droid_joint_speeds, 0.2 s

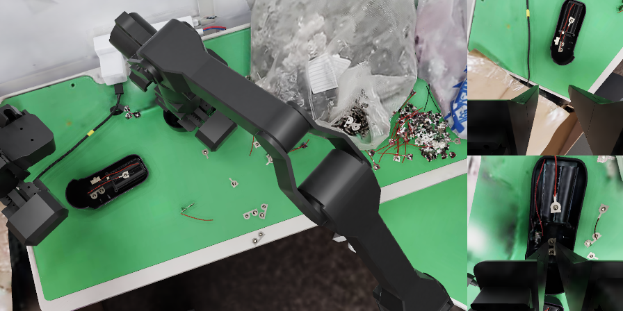R joints 29 137 118 -68 0 89, 416 -3 27, 3 1 -100, -87 -49 -3, 7. L joints 2 105 95 -80 0 65, 339 243 149, 0 1 -100, -89 -46 -1, 39. Camera 141 2 767, 23 -8 -97, -32 -95 0

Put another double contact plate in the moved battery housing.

[0.00, 0.03, 0.05, -0.03, 0.00, -0.03, 0.97, 0.00, 0.00, 0.00, 0.00, 0.00, 0.00, 0.54]
